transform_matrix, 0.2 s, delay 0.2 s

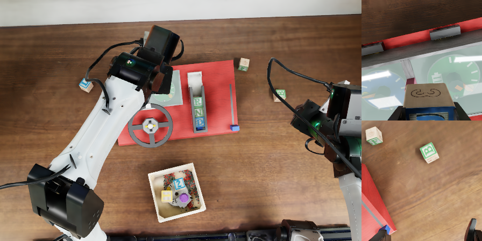R 288 -285 231, 60 -7 -80, -44 -86 -25, 50. L 413 90 211, 48 6 -87, -9 -99 -12, 30. Camera 34 36 895, 36 -2 -93, -4 -100 1
right matrix: 0.671 -0.437 0.599 0.288 -0.496 -0.865 -0.074 -0.285 0.551 -0.247 -0.797 0.231; gripper: 0.050
left matrix: 0.872 -0.090 0.481 0.413 -0.135 -0.989 0.060 0.090 0.470 -0.117 -0.875 0.211; gripper: 0.030

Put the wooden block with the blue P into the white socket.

right matrix: 0.672 -0.437 0.598 0.287 -0.496 -0.865 -0.074 -0.285 0.550 -0.246 -0.798 0.230
left matrix: 0.820 0.016 0.572 0.416 -0.006 -0.999 0.037 0.033 0.572 -0.034 -0.820 0.224; gripper: 0.000
